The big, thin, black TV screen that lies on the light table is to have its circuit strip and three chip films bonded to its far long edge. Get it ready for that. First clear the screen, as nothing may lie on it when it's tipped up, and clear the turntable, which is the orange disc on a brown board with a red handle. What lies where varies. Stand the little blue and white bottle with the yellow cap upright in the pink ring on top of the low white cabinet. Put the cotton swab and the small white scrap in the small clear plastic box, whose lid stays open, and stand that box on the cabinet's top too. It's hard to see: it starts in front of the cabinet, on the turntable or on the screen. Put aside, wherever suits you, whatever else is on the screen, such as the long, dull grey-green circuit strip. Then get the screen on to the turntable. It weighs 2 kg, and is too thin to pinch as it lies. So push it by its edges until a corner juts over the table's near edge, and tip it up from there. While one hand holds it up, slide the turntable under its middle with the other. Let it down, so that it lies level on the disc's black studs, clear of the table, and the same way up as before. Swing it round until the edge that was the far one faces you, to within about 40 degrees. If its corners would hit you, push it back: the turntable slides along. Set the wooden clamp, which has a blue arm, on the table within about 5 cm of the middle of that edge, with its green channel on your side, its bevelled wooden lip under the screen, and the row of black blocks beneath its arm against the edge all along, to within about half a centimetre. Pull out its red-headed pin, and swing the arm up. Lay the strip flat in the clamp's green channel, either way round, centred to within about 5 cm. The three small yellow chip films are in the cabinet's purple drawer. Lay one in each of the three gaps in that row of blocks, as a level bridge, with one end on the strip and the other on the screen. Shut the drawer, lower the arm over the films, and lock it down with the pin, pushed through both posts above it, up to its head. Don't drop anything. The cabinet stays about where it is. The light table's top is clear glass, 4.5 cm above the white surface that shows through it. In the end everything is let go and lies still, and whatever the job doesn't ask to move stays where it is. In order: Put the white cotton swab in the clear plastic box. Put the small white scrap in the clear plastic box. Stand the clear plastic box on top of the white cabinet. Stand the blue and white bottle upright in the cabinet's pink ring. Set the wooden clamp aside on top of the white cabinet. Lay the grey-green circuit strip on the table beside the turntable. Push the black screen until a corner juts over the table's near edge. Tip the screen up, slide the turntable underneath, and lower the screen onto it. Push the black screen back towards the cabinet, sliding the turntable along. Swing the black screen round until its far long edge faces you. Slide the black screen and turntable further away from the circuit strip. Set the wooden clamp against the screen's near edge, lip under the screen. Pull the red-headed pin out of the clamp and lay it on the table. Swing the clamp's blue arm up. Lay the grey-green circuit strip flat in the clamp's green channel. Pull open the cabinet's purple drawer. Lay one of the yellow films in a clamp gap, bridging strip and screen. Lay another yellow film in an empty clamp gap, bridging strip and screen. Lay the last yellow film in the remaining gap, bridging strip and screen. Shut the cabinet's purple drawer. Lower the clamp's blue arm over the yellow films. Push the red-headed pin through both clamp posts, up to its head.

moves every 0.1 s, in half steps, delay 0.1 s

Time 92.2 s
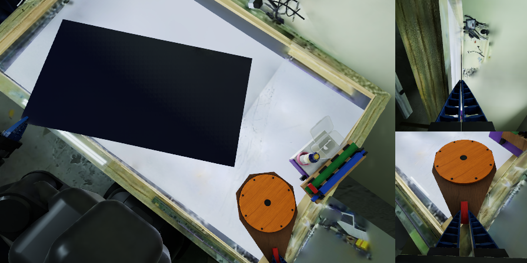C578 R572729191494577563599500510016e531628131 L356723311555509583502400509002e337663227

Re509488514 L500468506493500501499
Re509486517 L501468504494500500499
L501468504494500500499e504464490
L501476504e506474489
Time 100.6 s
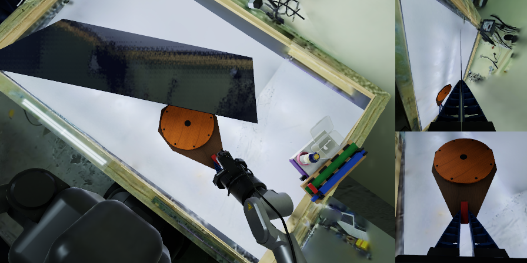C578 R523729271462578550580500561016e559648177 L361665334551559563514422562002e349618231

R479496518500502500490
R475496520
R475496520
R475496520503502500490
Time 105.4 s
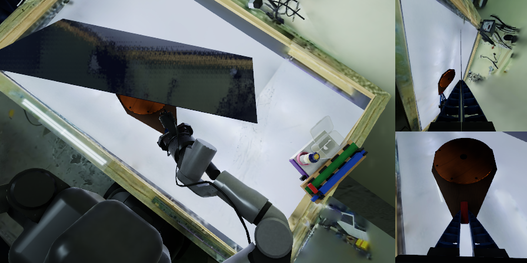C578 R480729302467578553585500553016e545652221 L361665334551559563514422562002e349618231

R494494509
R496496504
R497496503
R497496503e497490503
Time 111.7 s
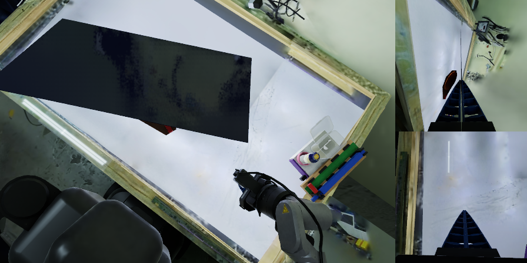C578 R542720251466590526560500580000e557640170 L358680324552546572510413548002e346634216

L504522487507502499499
L506526486508502497499
L507526487508502497499
L506526489506502497499
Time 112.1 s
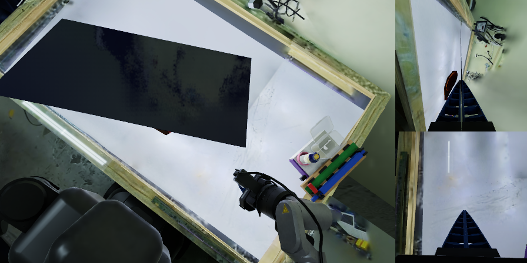C578 R542720251466590526560500580000e557640170 L357685321552541574509410543002e345640213

L506526489507502499499
L507522490507502499499
L507522490506504497499
L507524490507504499499
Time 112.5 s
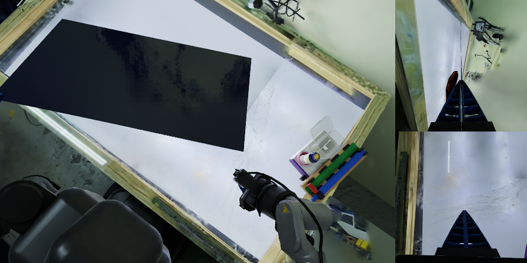C578 R542720251466590526560500580000e557640170 L357690319553537576508408539002e345646210

L507526490508502497499
L507526490508502497499
L507526490508504497499
L507526490507504499499
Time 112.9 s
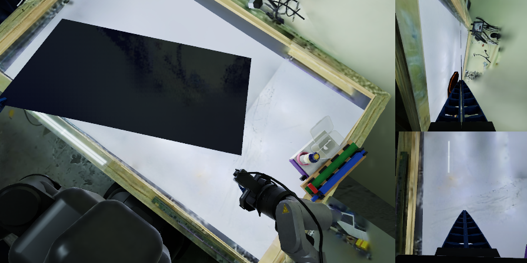C578 R542720251466590526560500580000e557640170 L356695317553533578507406534002e345653208

L508520491506504497499
L508522491506502497499e504538493
L510524490507502499499e506542491
L508526491508504497499
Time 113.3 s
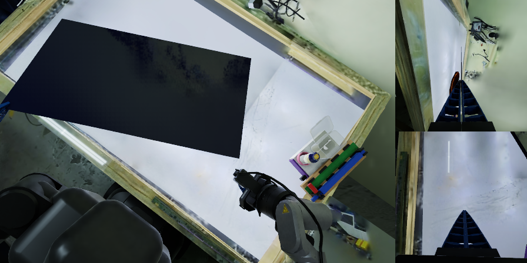C578 R542720251466590526560500580000e557640170 L356700316553529580506405530002e346660206

L510526493508504497499
L510526493507504499499
L510526493507504499499
L510520493507504499499
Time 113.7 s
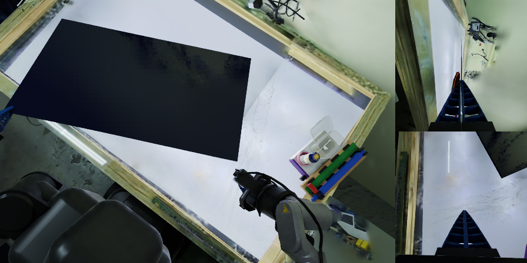C578 R542720251466590526560500580000e557640170 L355706314553524581505403525002e347667205

L510520493507504499499
L511524494510504499499
L510526496510504499499
L510524496508504497499
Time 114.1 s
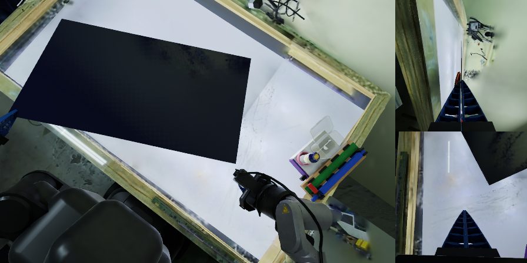C578 R542720251466590526560500580000e557640170 L355711313554519582504402520002e348674205

L511524494508504497499
L511516497507504499499
L511514497507504499499
L511514497507504499499
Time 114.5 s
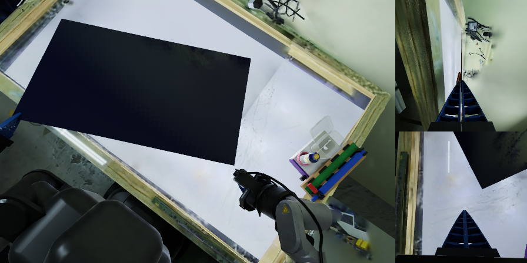C578 R542720251466590526560500580000e557640170 L355716312554515583503401516002e350679206

L511516497507504499499
L511514500508504500499
L511510500507504499499
L511510500504504499499
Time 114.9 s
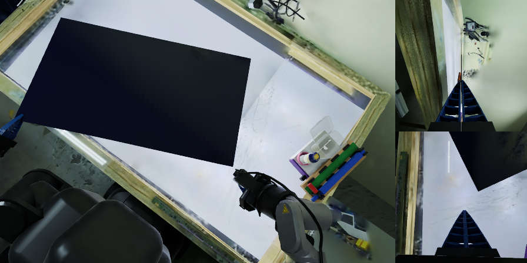C578 R542720251466590526560500580000e557640170 L354720311554510584502401511002e351685208

L511510497506504500499
L511512497506504500499
L511512497
L511512500504504499498
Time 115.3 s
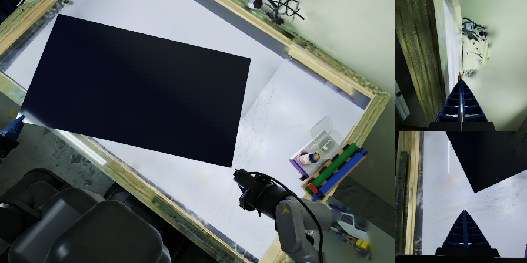C578 R542720251466590526560500580000e557640170 L354722311554507584501400507003e352688209

L511512497506504500499
L511508497
L511506500
L511508500503504500499
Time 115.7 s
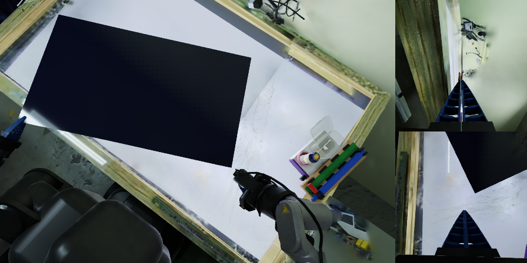C578 R542720251466590526560500580000e557640170 L354724311554504584500400505003e352690210

L511510497504504501499
L511510497504504501499e493500510
L510510499504504501499e492500511
L510510499
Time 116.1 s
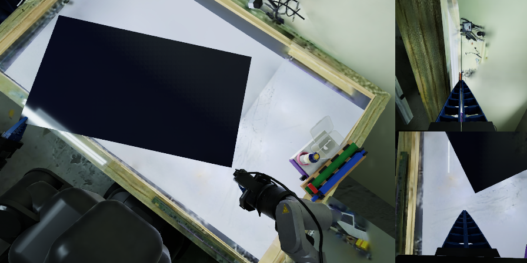C578 R542720251466590526560500580000e557640170 L354725311553502584500400502002e352691211

L511510497503504500499
L511510497504504499499
L510506499503504500521
L511500500501504501521
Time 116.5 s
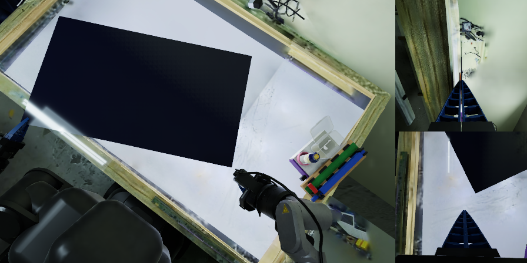C578 R542720251466590526560500580000e557640170 L355728310554500584499400501005e352693212

L511498500501504501515
L508500500
L508500500
L508500500
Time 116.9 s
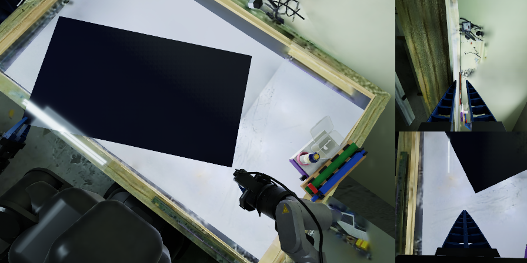C578 R542720251466590526560500580000e557640170 L355728310554500584499400501022e353693213

L511498500
L511498500
L508500500
L507500499
L508500500
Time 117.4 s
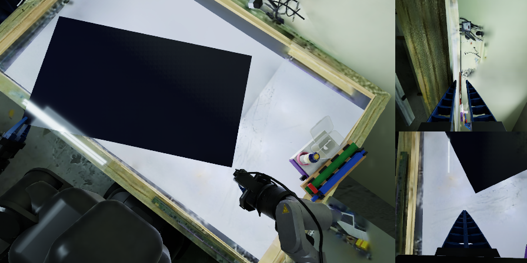C578 R542720251466590526560500580000e557640170 L355727310554500584499400500022e353693213

L510500499
L510500499
L510500499
L508500500
L508500500
L508500500
L508500500
L508500500
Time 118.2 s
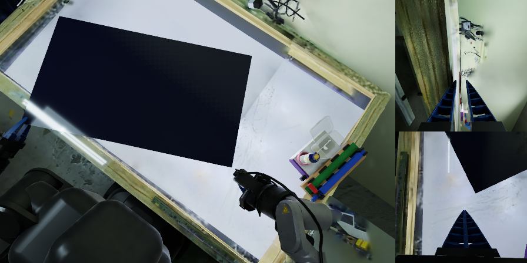C578 R542720251466590526560500580000e557640170 L355727310554500584499400500022e352693213

L507502499
L506502500
L506502500
L506502500
L507502499
L507502499
L506500500
L504500499
L504500499
L504500499
R482500516496498493500 L497500489
R463500531493496487500 L491500477500498500500
R432498554489490480500 L477500463499492501500
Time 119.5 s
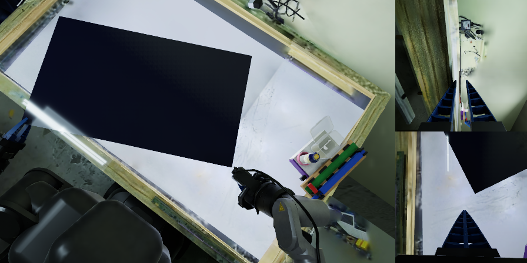C578 R540720253469592524561500579000e557640174 L355727309555500584499400500022e353693212

R420500564484490476500 L470498453501488501500
R410498571483488475500 L473492465503498511500
R414498570481490473500 L480488477500506520500e480466500
R421496568484490473500 L490476501502520535500e459450519
